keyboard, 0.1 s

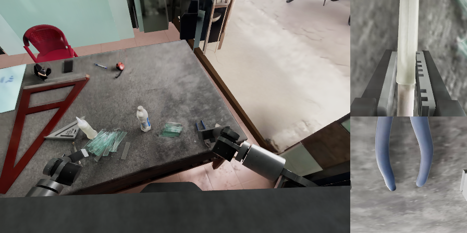R 192 773 410, -12 86 49, -97 0 -22, 60. L -527 833 270, -27 88 39, 83 0 56, 11. Base. Camera 849, 1 83 55, 100 -2 0

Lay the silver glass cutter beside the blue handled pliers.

R> x5 L> x11
